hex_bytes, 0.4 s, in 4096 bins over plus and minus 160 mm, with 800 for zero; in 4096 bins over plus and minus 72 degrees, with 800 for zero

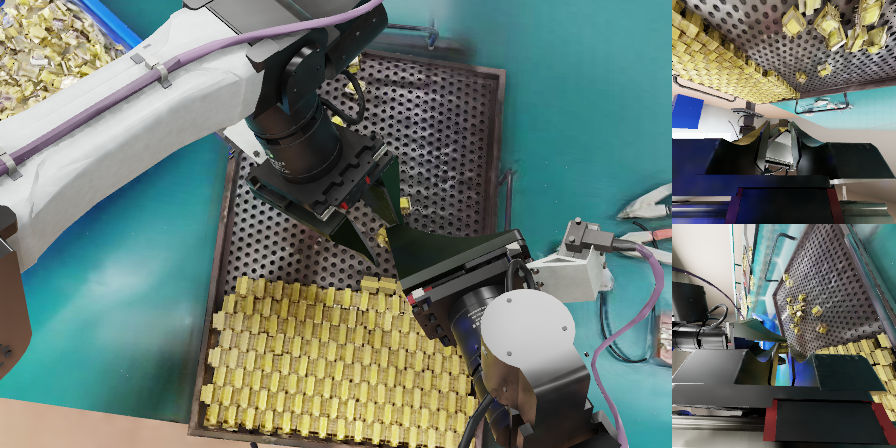R 63 641 181, -23 40 89, 37 88 -30, 16. L 36 646 188, 34 89 -31, 63 3 77, 33. Camera 751, 0 96 29, 100 0 0

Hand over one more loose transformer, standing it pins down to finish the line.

7279AF8EB6A57A9653FFFB407BF65C7CD92DA2C9C6
